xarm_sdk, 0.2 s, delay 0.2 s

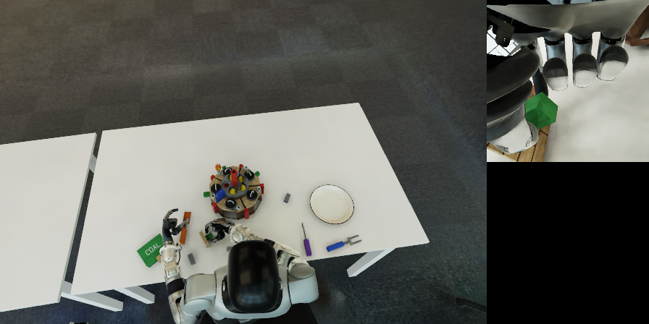R 243 157 32, -35 62 -71, -87 -49 1, 30, tips -12 -75 136, -14 -118 134, 2 -82 86, 16 -84 82, 28 -86 76. L 297 258 116, 71 -69 15, 70 71 -5, 49, tips 13 66 138, 10 129 135, 17 82 84, 30 83 78, 44 87 71. Camera -136 10 1121, 56 0 -83, -2 -100 -2
right.set_servo_cartesian([242.7, 157.4, 32.1, 179.3, 45.1, -61.3])
right.set_gripper_position(334)
right.move_thumb(-12.5, -75.3, 135.9)
right.move_index(-13.6, -118.1, 134.5)
right.move_middle(1.6, -82.4, 85.9)
right.move_ring(15.6, -84.0, 81.6)
right.move_little(28.3, -86.4, 75.8)
left.set_servo_cartesian([296.5, 258.4, 115.6, -20.2, 81.1, -64.8])
left.set_gripper_position(545)
left.move_thumb(12.9, 66.2, 138.3)
left.move_index(10.4, 129.1, 135.4)
left.move_middle(17.0, 81.7, 84.4)
left.move_ring(30.2, 83.3, 78.2)
left.move_little(43.8, 86.8, 71.1)

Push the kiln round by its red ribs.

right.set_servo_cartesian([245.1, 153.2, 39.0, 179.0, 44.8, -61.9])
right.set_gripper_position(378)
right.move_thumb(-12.3, -75.9, 135.7)
right.move_index(-13.6, -118.2, 134.5)
left.set_servo_cartesian([296.7, 258.3, 115.7, -20.3, 81.0, -64.9])
left.set_gripper_position(526)
left.move_thumb(12.8, 65.8, 138.4)
left.move_index(10.3, 129.4, 135.4)
